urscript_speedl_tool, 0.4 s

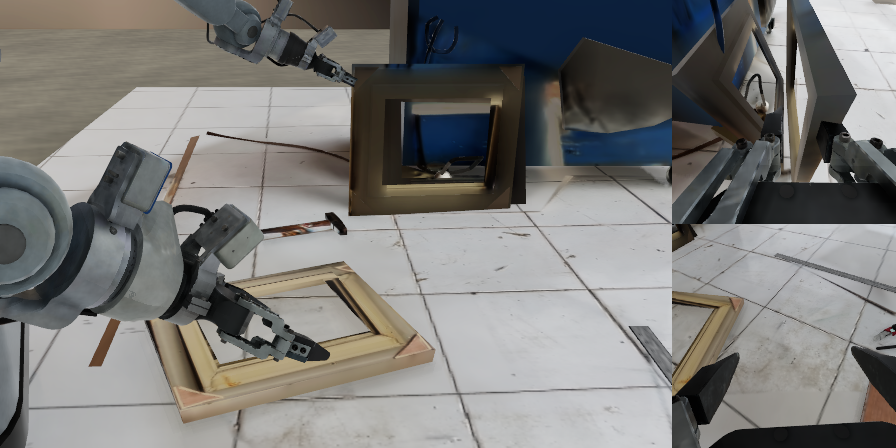R -37 356 608, 66 58 48, 59 -1 -81, 101. L 59 311 1572, 89 45 8, 12 -5 -99, 25. Camera 599, 0 37 93, 100 0 0

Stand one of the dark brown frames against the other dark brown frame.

speedl(in_tool([0.000, 0.000, 0.000, 0.00, 0.00, 0.00]), a=5) # right
rq_move(0) # right
speedl(in_tool([-0.001, -0.010, -0.002, 0.03, 0.00, 0.01]), a=5) # left
rq_move(138) # left
